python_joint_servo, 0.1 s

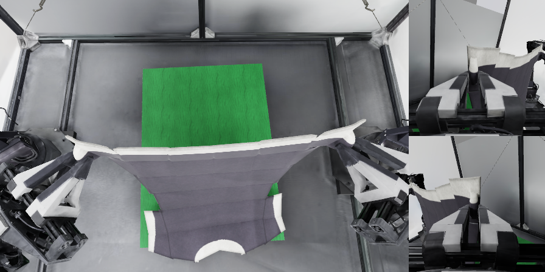R joints 63 -22 32 -97 107 108, -63 -199 446, 68 72 15, 73 -66 -19, 11. L joints -55 -11 21 96 105 -108, -81 160 442, 76 -64 14, -65 -74 18, 11. Camera -156 -7 799, 29 0 -96, 0 -100 0
right.servo_j([1.092, -0.389, 0.560, -1.692, 1.866, 1.887])
right.gripper.move(0.011)
left.servo_j([-0.954, -0.191, 0.368, 1.669, 1.831, -1.883])
left.gripper.move(0.011)

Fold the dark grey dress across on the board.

right.servo_j([0.975, -0.374, 0.617, -1.633, 1.876, 1.984])
right.gripper.move(0.000)
left.servo_j([-0.860, -0.200, 0.443, 1.620, 1.840, -1.966])
left.gripper.move(0.000)
